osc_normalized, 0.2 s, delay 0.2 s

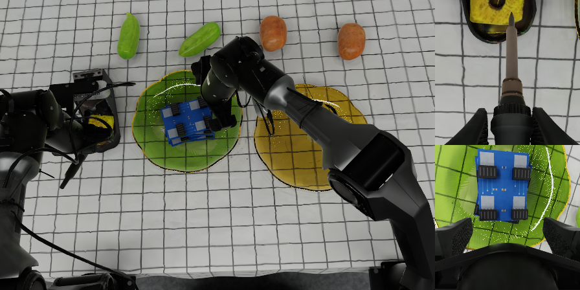R 367 71 100, 14 26 -96, 94 26 20, 92. L 267 308 144, 12 0 -99, 3 -100 0, 26. Camera -1 26 861, 34 4 -94, -3 -100 -5

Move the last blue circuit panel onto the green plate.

[0.049, -0.144, 0.081, -0.001, -0.054, -0.003, -0.86, 0.001, -0.089, 0.006, -0.016, -0.021, -0.053, 1.00]
